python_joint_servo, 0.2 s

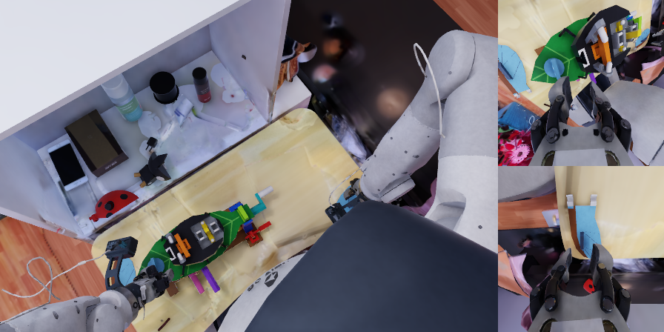R joints 14 -48 -96 -119 -39 12 17, 164 -345 45, 1 3 -100, 100 -5 0, 33. L joints -20 -62 85 -119 -39 -12 18, 278 174 173, 15 -53 -83, -38 -81 45, 33. Camera 131 39 1150, 25 -17 -95, -57 -82 0
right.servo_j([0.242, -0.834, -1.683, -2.076, -0.685, 0.207, 0.303])
right.gripper.move(0.033)
left.servo_j([-0.343, -1.079, 1.477, -2.072, -0.689, -0.213, 0.312])
left.gripper.move(0.033)

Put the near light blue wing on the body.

right.gripper.move(0.034)
left.servo_j([-0.354, -1.087, 1.475, -2.052, -0.684, -0.221, 0.300])
left.gripper.move(0.034)
